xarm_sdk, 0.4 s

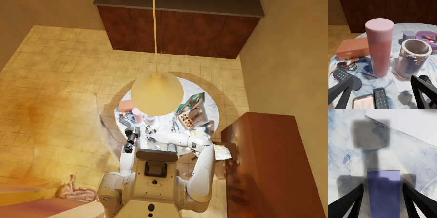R 441 96 14, 17 14 -98, 61 -79 -1, 61. L 455 246 211, 94 -1 -34, -1 -100 0, 89. Camera 59 -26 1480, 43 2 -90, 8 -100 2
right.set_servo_cartesian([441.2, 96.0, 13.7, -179.5, -12.7, 37.6])
right.set_gripper_position(572)
left.set_servo_cartesian([455.0, 245.7, 210.6, 179.5, -69.9, -0.2])
left.set_gripper_position(844)

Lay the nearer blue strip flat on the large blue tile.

right.set_servo_cartesian([408.0, 87.3, 48.9, -178.9, -13.7, 45.9])
right.set_gripper_position(575)
left.set_gripper_position(843)
